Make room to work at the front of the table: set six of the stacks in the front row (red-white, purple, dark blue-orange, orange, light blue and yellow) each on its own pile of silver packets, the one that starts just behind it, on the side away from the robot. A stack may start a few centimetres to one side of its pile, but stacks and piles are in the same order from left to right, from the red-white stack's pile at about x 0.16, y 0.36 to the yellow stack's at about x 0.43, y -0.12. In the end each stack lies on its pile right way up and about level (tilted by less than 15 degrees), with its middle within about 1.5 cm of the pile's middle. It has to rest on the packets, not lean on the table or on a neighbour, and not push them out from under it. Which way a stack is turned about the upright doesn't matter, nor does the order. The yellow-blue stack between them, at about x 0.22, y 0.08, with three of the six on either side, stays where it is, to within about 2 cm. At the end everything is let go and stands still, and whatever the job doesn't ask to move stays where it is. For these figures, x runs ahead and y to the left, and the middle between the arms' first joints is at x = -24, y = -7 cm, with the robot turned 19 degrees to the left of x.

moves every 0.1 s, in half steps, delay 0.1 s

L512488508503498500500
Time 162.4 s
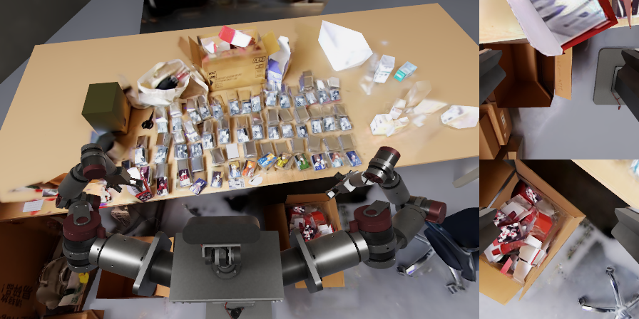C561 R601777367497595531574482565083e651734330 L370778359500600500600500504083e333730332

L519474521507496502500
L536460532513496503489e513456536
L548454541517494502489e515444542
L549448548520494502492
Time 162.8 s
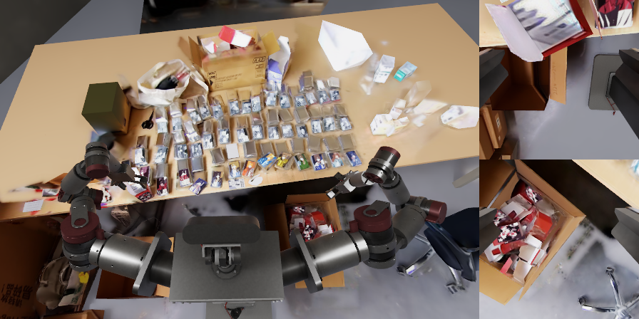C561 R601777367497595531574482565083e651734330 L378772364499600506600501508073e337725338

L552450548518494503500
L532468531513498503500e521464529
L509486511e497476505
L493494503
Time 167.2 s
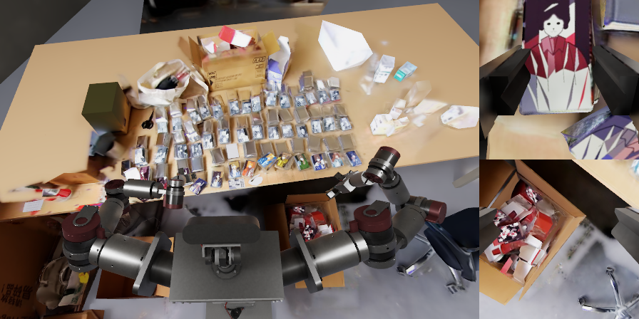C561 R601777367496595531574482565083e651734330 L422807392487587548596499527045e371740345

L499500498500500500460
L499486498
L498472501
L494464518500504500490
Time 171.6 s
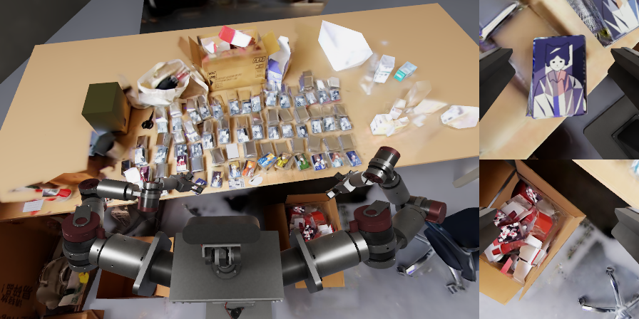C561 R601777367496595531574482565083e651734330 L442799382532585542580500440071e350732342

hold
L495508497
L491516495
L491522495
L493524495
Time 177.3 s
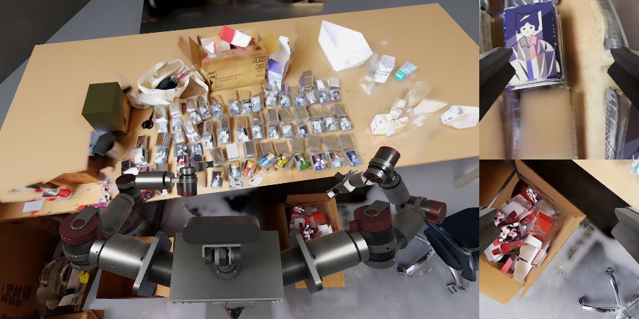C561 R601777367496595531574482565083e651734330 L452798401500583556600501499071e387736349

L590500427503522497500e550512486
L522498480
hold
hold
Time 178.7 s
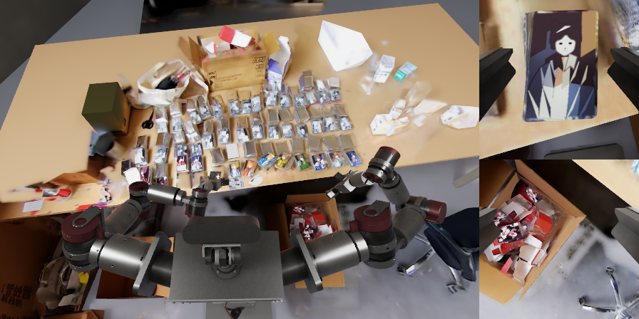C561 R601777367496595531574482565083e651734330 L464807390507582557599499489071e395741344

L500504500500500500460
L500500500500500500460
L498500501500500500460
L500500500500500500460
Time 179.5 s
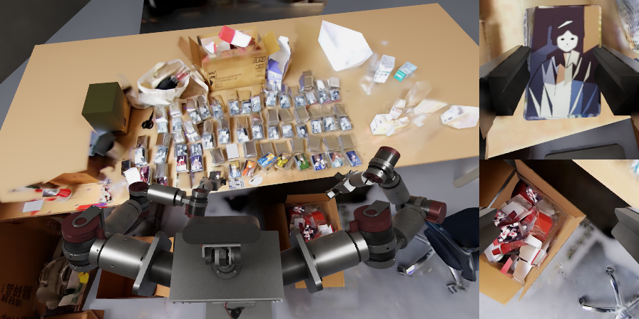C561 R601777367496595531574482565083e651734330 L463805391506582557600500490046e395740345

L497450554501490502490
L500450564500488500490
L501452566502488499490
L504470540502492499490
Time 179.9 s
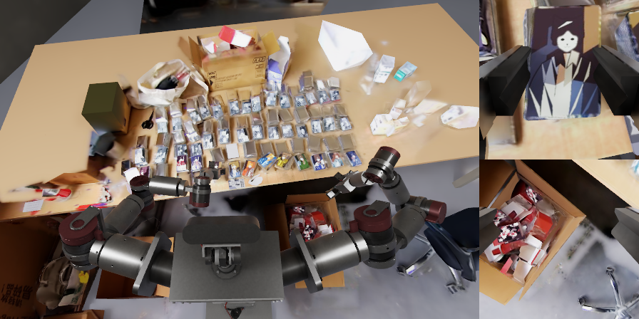C561 R601777367496595531574482565083e651734330 L462795403501582557600500499045e398734348

L504488512
hold
hold
hold
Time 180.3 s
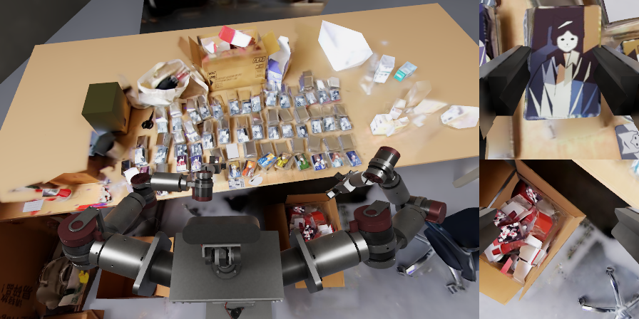C561 R601777367496595531574482565083e651734330 L462794405500582557600500500045e400732349

L500502510
L499504521500496500490
L499504527
L500504526500496500490
L500504526500494500490
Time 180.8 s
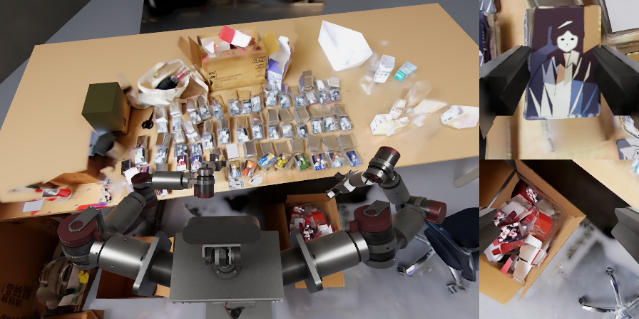C561 R601777367496595531574482565083e651734330 L462795409499582557600500503045e401731349

L500504526500494500490
L500504526500494500490
L500506526
L502506524500496500490
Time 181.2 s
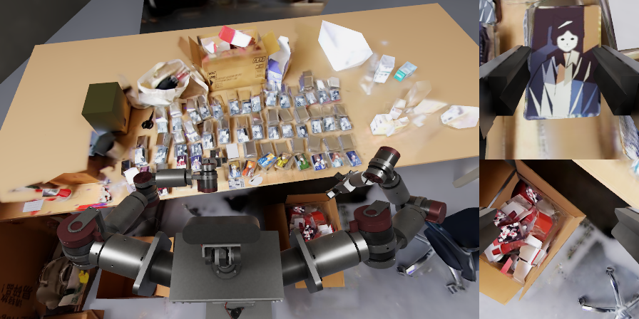C561 R601777367496595531574482565083e651734330 L462796415496582557600500506045e404729349

L500506526500494500490
L502506524e514482504
L502506524502496499490e511482504
L499506527502494499490
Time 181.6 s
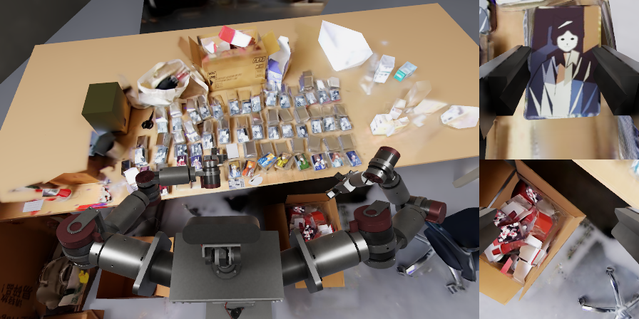C561 R601777367496595531574482565083e651734330 L462798419495582556600500510045e407727349

L499510524
L502514519500496500490
L501518517
L503520507
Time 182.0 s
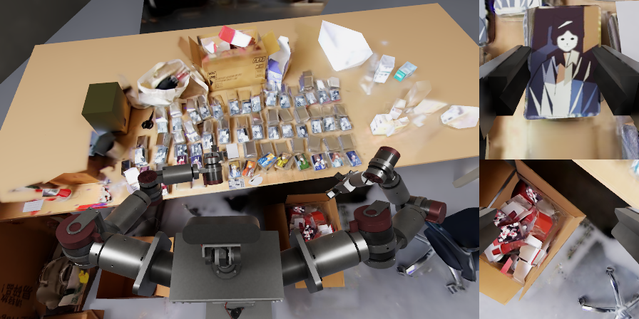C561 R601777367496595531574482565083e651734330 L462801425493582557599499513045e409726348

L501520502
L499512498500500500514e504492502
L499502498500500500514e502486506
L499468498498500501512
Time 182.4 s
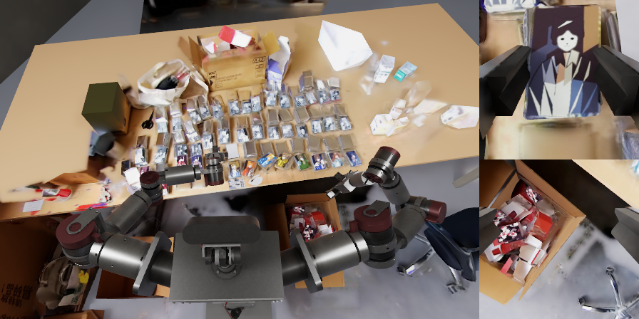C561 R601777367496595531574482565083e651734330 L462804424493582557599500513055e410725348

L499438498
L487430477
L472440456
L462446446
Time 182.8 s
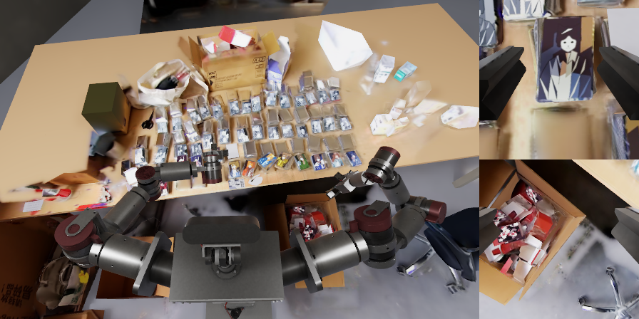C561 R601777367496595531574482565083e651734330 L460792419493583556599500513057e405721351

L461450442
L461452442
L461452442
L476472468
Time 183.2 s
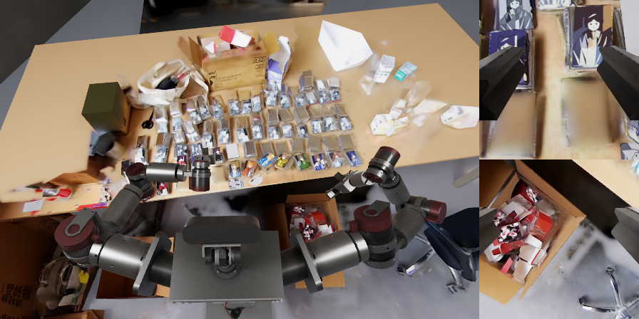C561 R601777367496595531574482565083e651734330 L452781406493582556599500513057e398721354

L492494491
hold
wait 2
R495500504500502503500e497502503
R481502518499508508500e488510510
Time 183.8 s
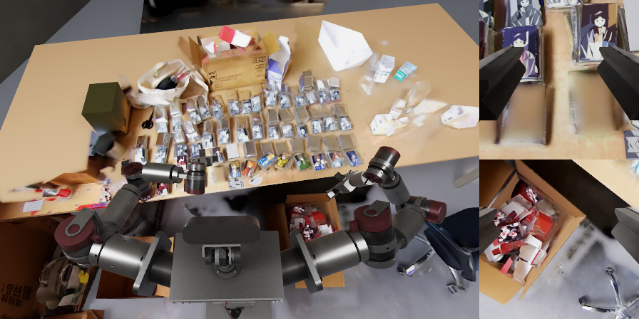C561 R601777367496595531575482564083e649735331 L451780405493582556599500513057e396721354

R462506536498518514500e474518521
R445510552495526519500e457524532
R430514566493532523500e443528541
R418520576492538525500e430530544
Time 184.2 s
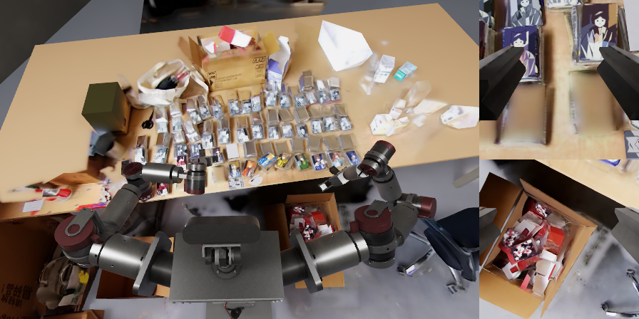C561 R591779378489595529587495549083e642739336 L451780405493582556599500513057e396721354

R411528581489542522500e416528549
R407536582490544516500e405524551
R406542581489544509500e395518551
R409548575490544503500e387512547
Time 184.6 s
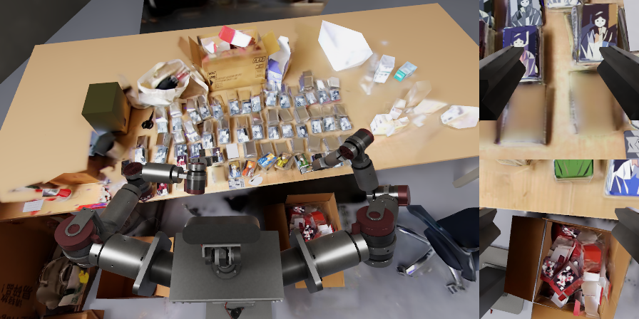C561 R574787395488596526598508516083e624743346 L451780405493582556599500513057e396721354

R414550569493542495500e382504541
R424550561497538487500e378494537
R435540557504536479500e379486531
R449528554510532474500e382480523
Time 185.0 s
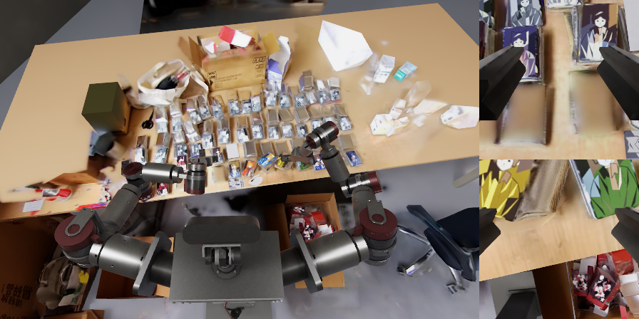C561 R561798409504597525599500484083e601743353 L451780405493582556599500513057e396721354

R459512551515526470500e389474515
R471498547519524469500e398472507
R479482545523520471500e410474500
R487474541524514476500e425478496
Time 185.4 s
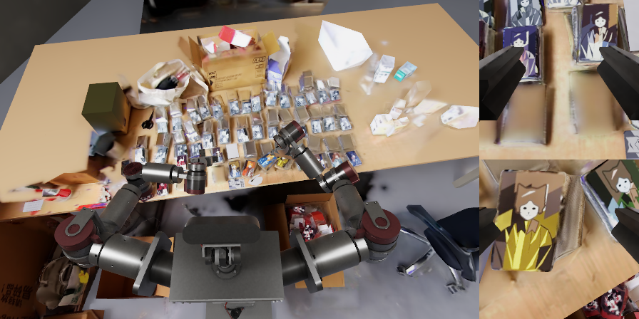C561 R556799419530589534591483463083e580739355 L451780405493582556599500513057e396721354

R489468534522510480500e442480495
R493474523516506485500e462480500
R493484511511504491500e488480510
R495494504e507480518
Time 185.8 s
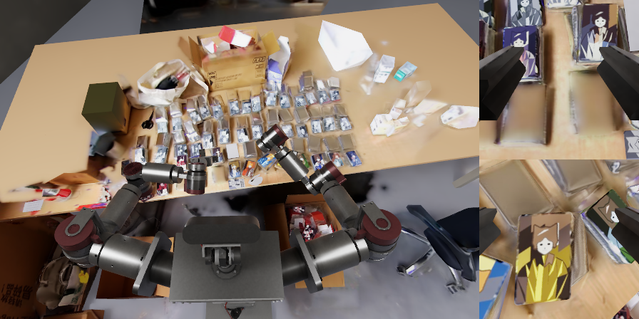C561 R555794424542580542587478455083e569738352 L451780405493582556599500513057e396721354

Re518480522
Re520480525
Re522480524
Re522480524
R499508496500498500485
R500518490500498500485
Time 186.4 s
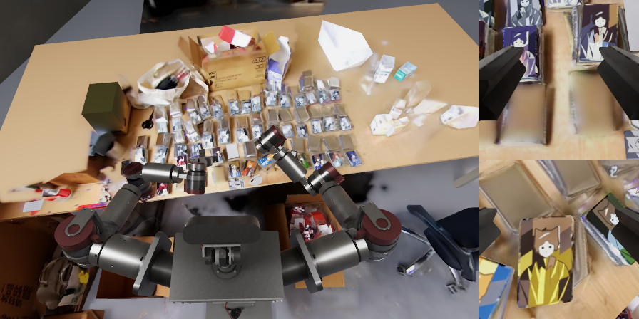C561 R554794424542580543587478456080e568739351 L451780405493582556599500513057e396721354

R502524490499500498489
R502526493
R500526497e491520479
R500526497e488522476
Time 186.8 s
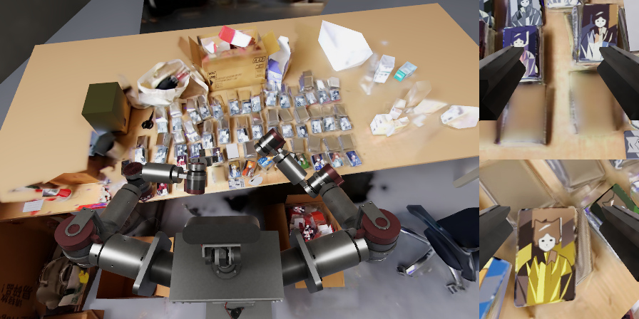C561 R555798424543579543587477456069e568741349 L451780405493582556599500513057e396721354

R498530494
R499528496
R500524497
R502522499
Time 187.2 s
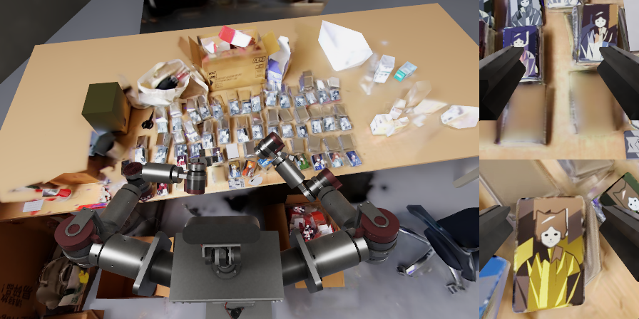C561 R555803423542580543587478456069e566743347 L451780405493582556599500513057e396721354

R500512500500500500460
R500504500500500500460
R500502500498500501460
R502500499498500501460
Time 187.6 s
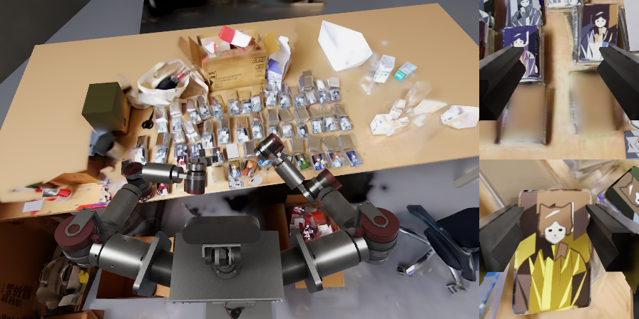C561 R555805423543580543587478456047e566744346 L451780405493582556599500513057e396721354

R502500499500500500460e495506491
R500502500500500500460e495506491
R497476497
R500448500
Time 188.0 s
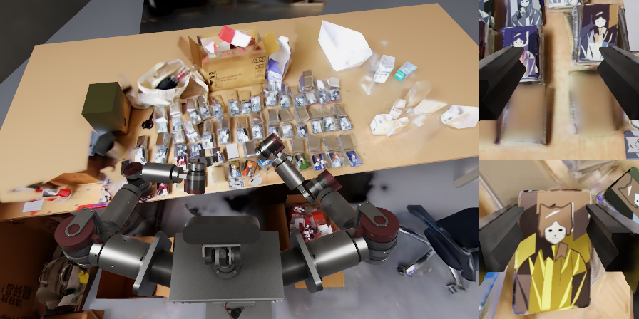C561 R555804422543580542587477456047e567744346 L451780405493582556599500513057e396721354

R492444522501482502490
R490452542501466502490
R492462547501464502490
R492466550501464502490e524508501
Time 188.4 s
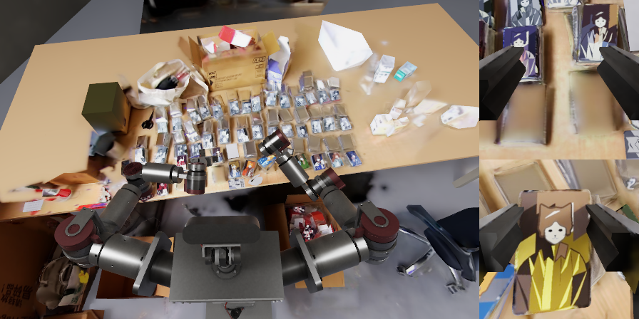C561 R552793429533580550594477475047e570744348 L451780405493582556599500513057e396721354

R498478532503480500490e507508497
R505494509
R504500499
R504498502
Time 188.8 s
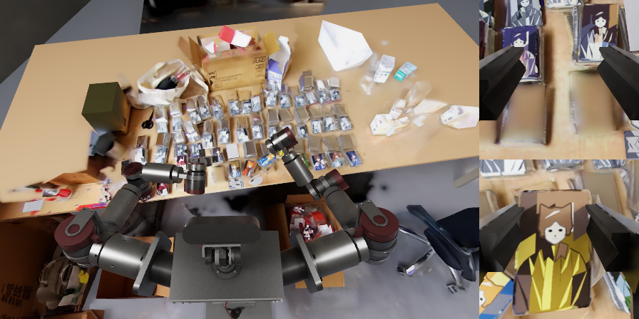C561 R551791433528580554596478484047e572745348 L451780405493582556599500513057e396721354

R504498502
hold
hold
hold
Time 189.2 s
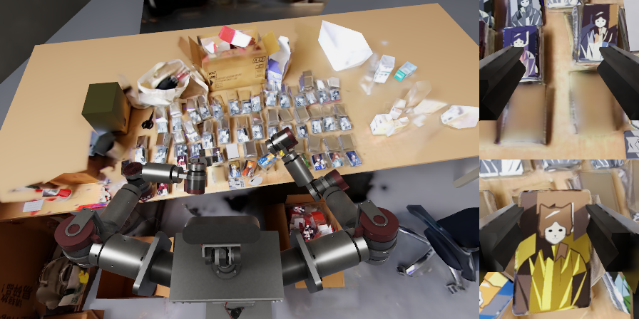C561 R552791433528580554596478483047e573745348 L451780405493582556599500513057e396721354

hold
R496504511500490500490
R492510519500480500490
R493514523500478500490
R495514522498480501490
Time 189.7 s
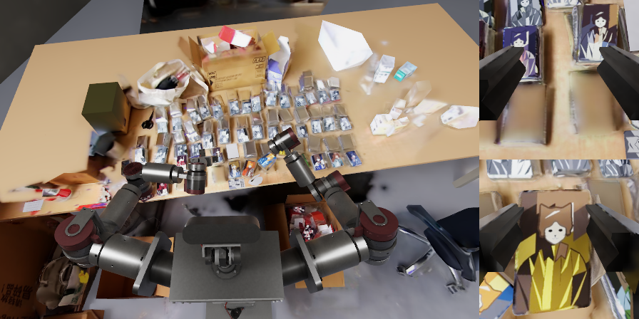C561 R550792436522579557597477495047e575746348 L451780405493582556599500513057e396721354

R495514522498480501490e512514490
R495514522500480500490e511516488
R495520517500482500490
R493520516500482500490
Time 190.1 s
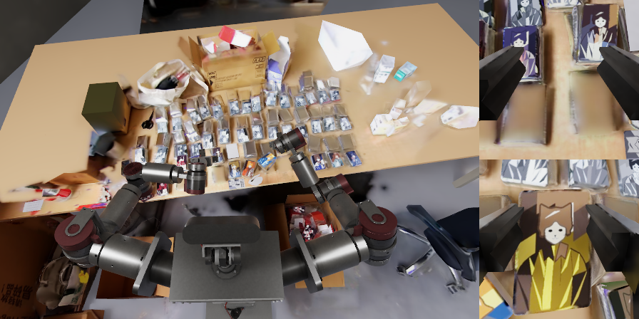C561 R548795440513580559597477510047e579749347 L451780405493582556599500513057e396721354

R498524514501486502490
R498524510501488502490
R501526504
R501522502
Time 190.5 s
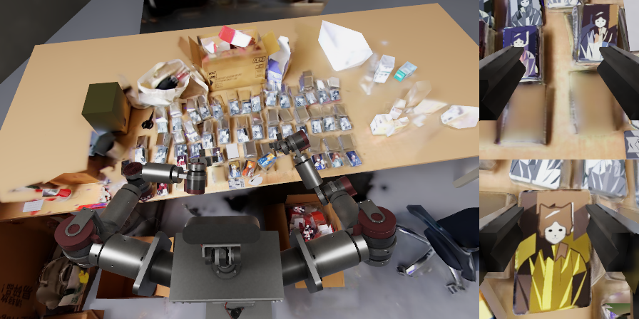C561 R547799443507579560596477518047e582751345 L451780405493582556599500513057e396721354

R502512499500500500514e488506489
R502502499500500500513e485504491
R496488495498506501511
R495474494500508503500
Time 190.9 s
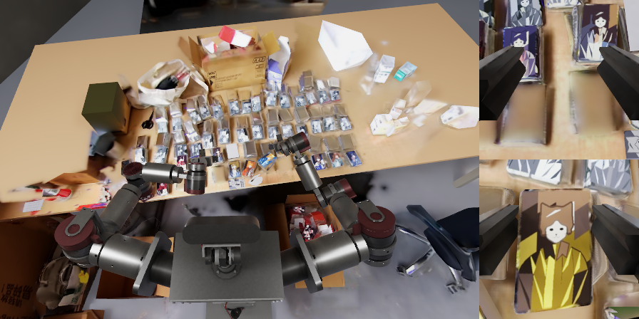C561 R548801442508580560596478517058e580752344 L451780405493582556599500513057e396721354

R478458476500520510518
R468454457498532514518
R473470470499518508512
R488488492
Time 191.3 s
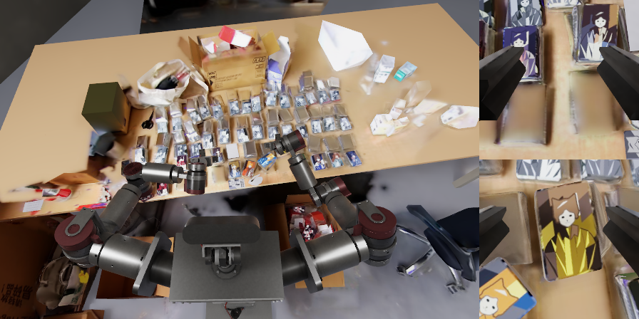C561 R543793436511581558599485502075e574750344 L451780405493582556599500513057e396721354

hold
hold
R500500500500502500500e497498500
R495502497499508506500e493496501
R491502492499518511500e486494498
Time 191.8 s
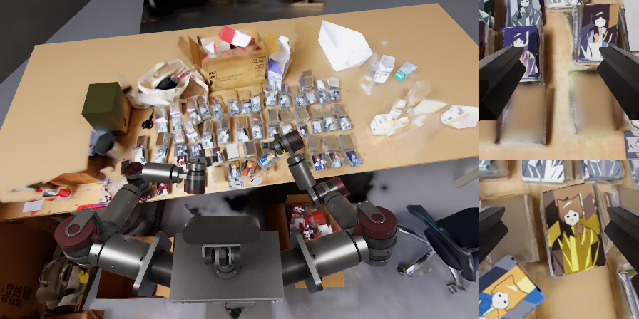C561 R543793436511581558599486499075e572749344 L451780405493582556599500513057e396721354

R487504487498526514500e476490499
R483506483497532515500e470486498
R478506476497536518500e468482498
R475504472496538521500e463482496
